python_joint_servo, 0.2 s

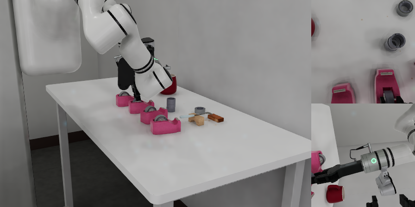R joints 18 88 34 62 8 63 -234, 329 -49 238, 36 93 4, 3 -5 100, 47. L joints -67 -97 -30 -85 -58 72 109, 332 68 64, 17 -4 -98, -19 -98 0, 27. Camera -184 -1149 440, 42 86 -29, 90 -44 0
right.servo_j([0.311, 1.535, 0.599, 1.089, 0.134, 1.101, -4.085])
right.gripper.move(0.047)
left.servo_j([-1.172, -1.701, -0.522, -1.481, -1.016, 1.256, 1.909])
left.gripper.move(0.027)

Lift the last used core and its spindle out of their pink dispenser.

right.gripper.move(0.046)
left.servo_j([-1.165, -1.710, -0.515, -1.469, -1.009, 1.246, 1.912])
left.gripper.move(0.024)
